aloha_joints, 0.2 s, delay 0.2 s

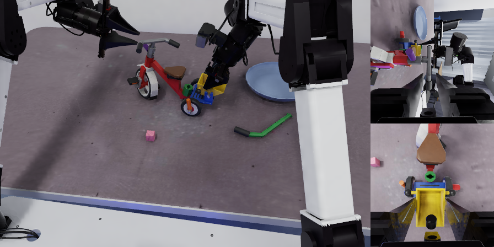R joints 20 129 114 -60 -24 -61, 443 -65 86, 7 47 -88, 99 -11 2, 51. L joints -2 133 123 -83 74 5, 444 128 194, -4 -96 -27, -1 -27 96, 24. Camera -250 -122 550, 74 13 -66, 17 -99 -1
[-0.027, 2.325, 2.151, -1.456, 1.284, 0.086, 0.27, 0.343, 2.244, 1.993, -1.050, -0.416, -1.058, 0.59]

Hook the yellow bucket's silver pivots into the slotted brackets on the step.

[-0.027, 2.325, 2.151, -1.456, 1.284, 0.086, 0.27, 0.380, 2.289, 2.097, -1.151, -0.314, -1.025, 0.43]
